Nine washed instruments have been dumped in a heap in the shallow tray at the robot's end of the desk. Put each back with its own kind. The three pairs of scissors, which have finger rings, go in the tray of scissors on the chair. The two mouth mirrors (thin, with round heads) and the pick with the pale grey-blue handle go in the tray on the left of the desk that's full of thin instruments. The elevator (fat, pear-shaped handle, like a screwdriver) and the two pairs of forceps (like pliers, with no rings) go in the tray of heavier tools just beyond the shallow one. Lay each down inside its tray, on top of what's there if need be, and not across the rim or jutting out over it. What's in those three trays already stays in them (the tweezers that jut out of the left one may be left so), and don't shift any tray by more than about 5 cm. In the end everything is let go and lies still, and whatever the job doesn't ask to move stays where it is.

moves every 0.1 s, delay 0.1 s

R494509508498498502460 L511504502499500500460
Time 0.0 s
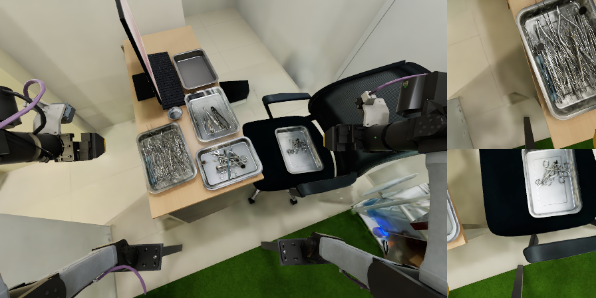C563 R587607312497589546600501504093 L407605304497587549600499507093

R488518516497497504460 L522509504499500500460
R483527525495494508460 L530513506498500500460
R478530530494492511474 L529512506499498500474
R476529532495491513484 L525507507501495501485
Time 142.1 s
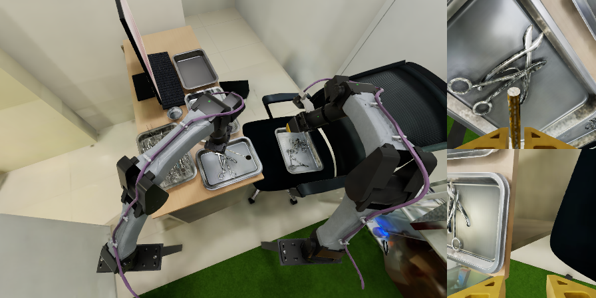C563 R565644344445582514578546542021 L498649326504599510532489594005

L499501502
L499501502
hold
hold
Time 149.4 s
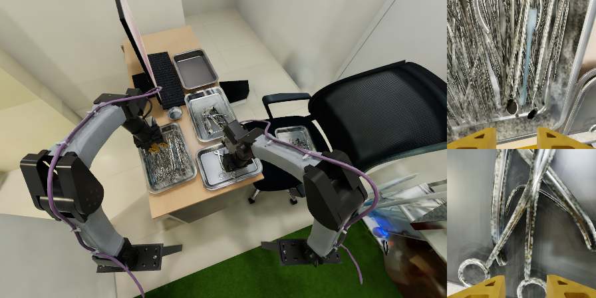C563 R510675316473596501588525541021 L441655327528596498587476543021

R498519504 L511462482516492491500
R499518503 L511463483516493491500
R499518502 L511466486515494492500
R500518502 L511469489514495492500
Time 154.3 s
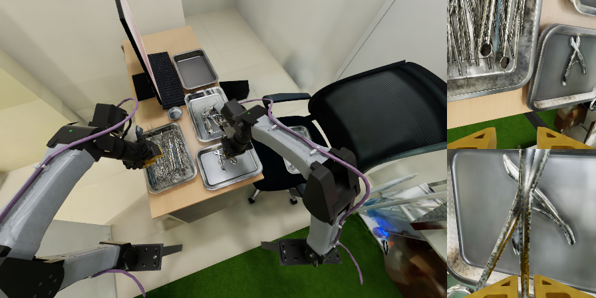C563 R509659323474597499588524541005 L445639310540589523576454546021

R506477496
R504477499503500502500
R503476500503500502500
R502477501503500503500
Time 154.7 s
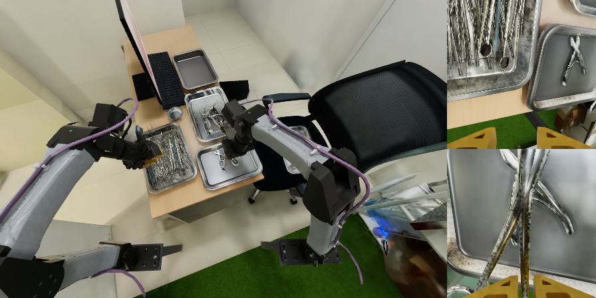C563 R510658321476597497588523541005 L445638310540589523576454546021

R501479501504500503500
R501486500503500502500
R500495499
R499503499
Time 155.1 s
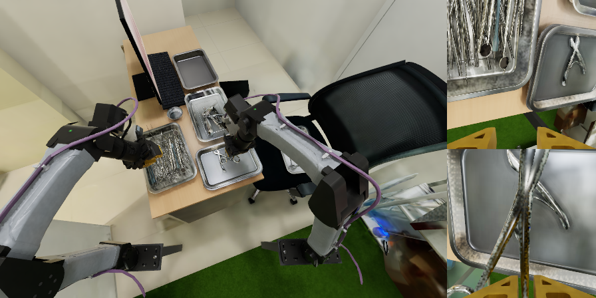C563 R511652322473596501588524542005 L445638311540589523576454546021

R499505500
R499505500
R499505500
R499505500
R499504500
R499504500
R499504500
R500504501
R500504501
R500504500
R500504500
R500504500
R500504500
R500502500
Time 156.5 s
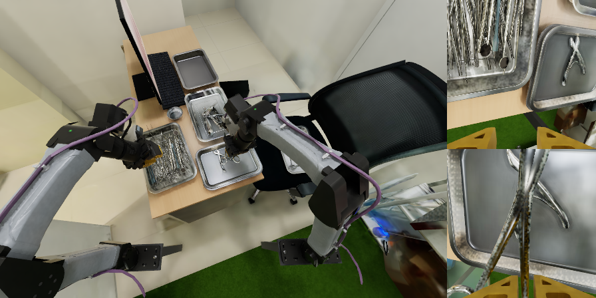C563 R511652322474596501588524541005 L445638311540589523576454546021

hold
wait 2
R514501504
R529503508500501500500
R527503507
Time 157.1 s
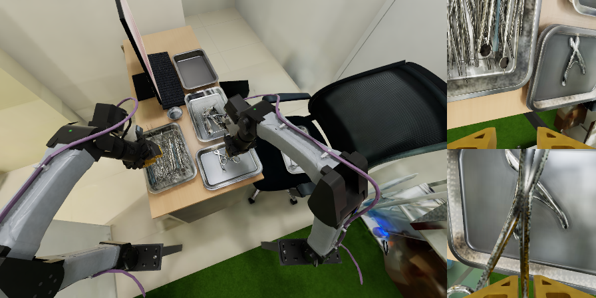C563 R512653322474597500588523541005 L445638311540589523576454546021

R533501507
R533496507502499501500
R538496507
R530491506503499502500
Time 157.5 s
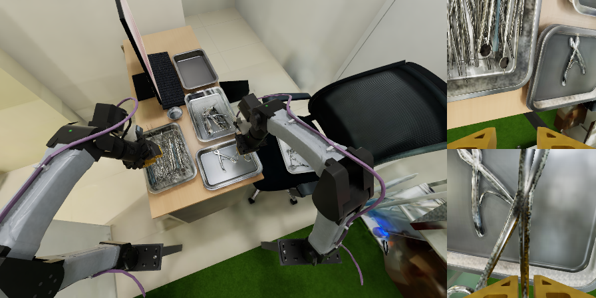C563 R525658326477597498590522538005 L445638311540589523576454546021

R531488507503498502500
R532487507504498502500
R537489508504498502500
R531489504503499502500
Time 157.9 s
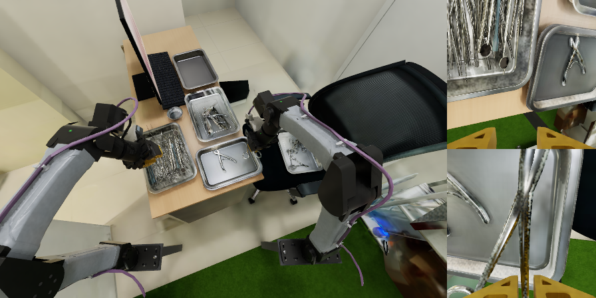C563 R534658330478597499590521537005 L445638311540589523576454546021

R532490503502498501500
R533491502502498501500
R539492503
R533492501
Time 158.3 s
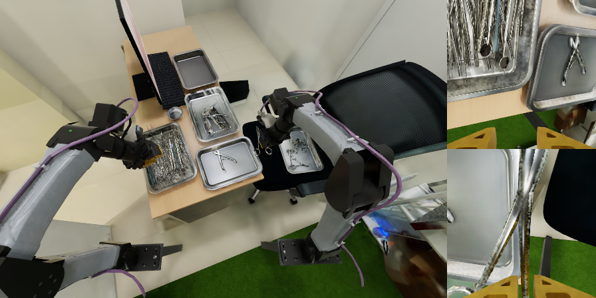C563 R547659335478598501591520536005 L445638311540589523576454546021

R533493501500498500500
R532495501500498500500
R537496504
R531496504
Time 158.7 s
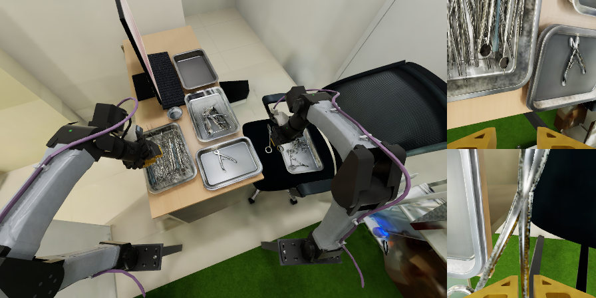C563 R557659337478598502591520536005 L445638311540589523576454546021

R532499506500499499500 L507504500500500502508
R532504506 L514507500501500503508
R537507508498499499500 L519510501502499504500
R531505506 L513510503502498504500
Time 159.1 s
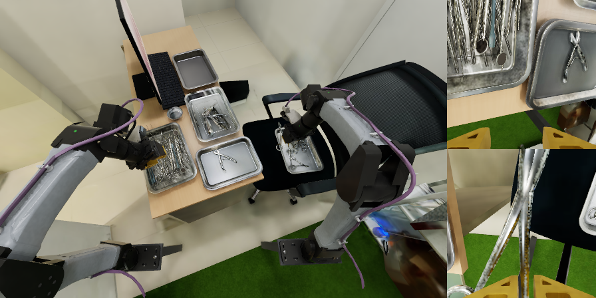C563 R568659340479598504592519535005 L449639310539589522578455544028

R533506506499499498500 L513514504503496506500
R533508505499499498500 L516516505503496508500
R537511507 L521519504504496509500
R531510505 L515517506504496507500
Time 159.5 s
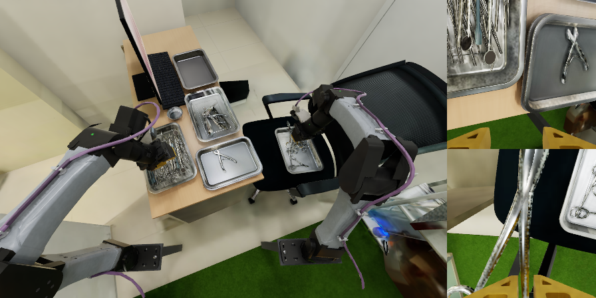C563 R580663344480598504593518533005 L457641310534591524582459541028

R531513505499499498500 L513519507504495509500
R530515507499499498500 L515519508505494510500
R535518510500499497500 L521520507506495512500
R528515509 L515517507505495510500
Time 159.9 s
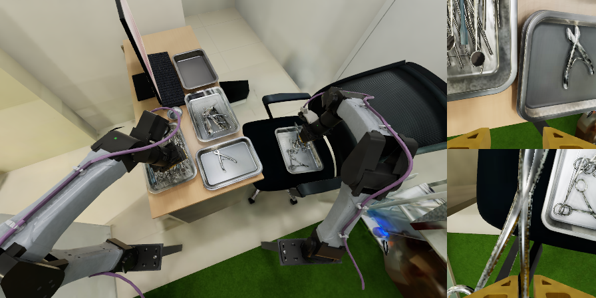C563 R590669346480598502593518532005 L465645309526593527585465539028

R529519508501500498500 L513517509506494510500
R528522511502500497500 L515516510507494511500
R531527515503500497500 L522516510508495513500
R526522512502500497500 L518511510508495510500
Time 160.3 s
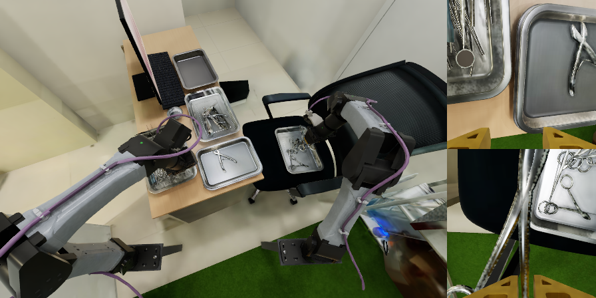C563 R597675347481598501594517531005 L471650309516595528588473538028

R525524512503500497500 L517507514509494510500
R523527512503500497500 L517505515510494510500
R524533514503500497500 L522508514510495512500
R520528511503500497500 L516508510508495510500
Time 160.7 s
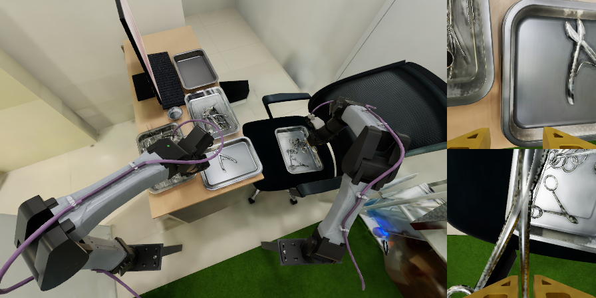C563 R605686350483599501594516529005 L480654310505594533591482537028

R518530510503500497500 L512508509508495510500
R517531510503500497500 L511507509508494510500
R517539510503501497500 L516508509508495511500
R515534507 L511508506506496510500
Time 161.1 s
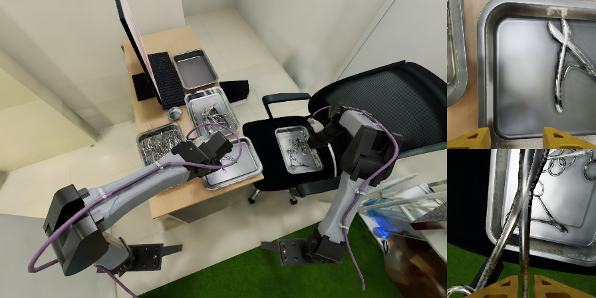C563 R609697351484599501595515529005 L488657312498592539592486537028

R514533507502501498500 L507509505505496510500
R512534508503500497500 L505509504504495511500
R511540509503500497500 L510510503504496512500
R509533507503500498500 L505510501503496511500
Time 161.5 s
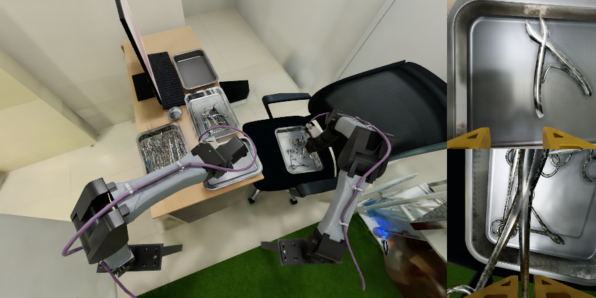C563 R611707352485599501595514528005 L495659313494590542592489537028

R508534507503501498500 L502510499503496511500
R509534508503501497500 L500510500503496512500
R508537508503501497500 L503510502503496511500
R507531506502501497500 L501509501502497510500
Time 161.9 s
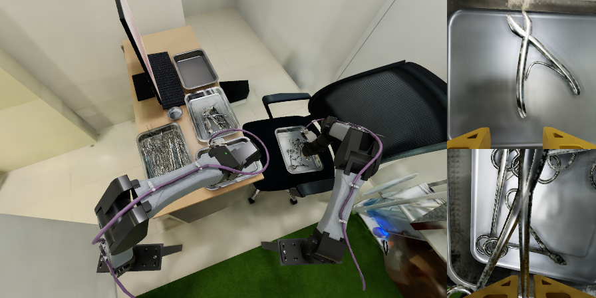C563 R612718352486599502595513528005 L501662314488589545593493537028

R506525505502501498500 L493507499501497509500
R506519507503501498500 L487503500501497508500
R506517509503502498500 L486502500501497507500
R505517506502502498500 L487502500501498507500
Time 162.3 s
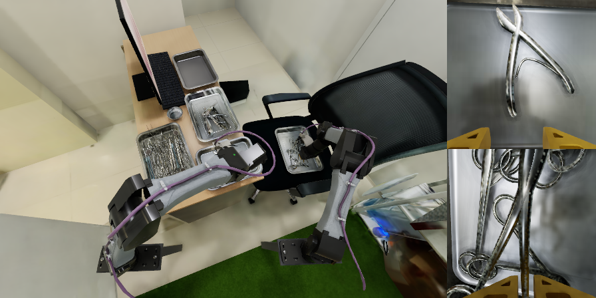C563 R612728352486599502595512528005 L503663314486588545593496538028

R504515504 L488502500501498506500
R504510503 L488502500501498506500
R504508504 L490502500501498505500
R504508505 L492503500500499504500
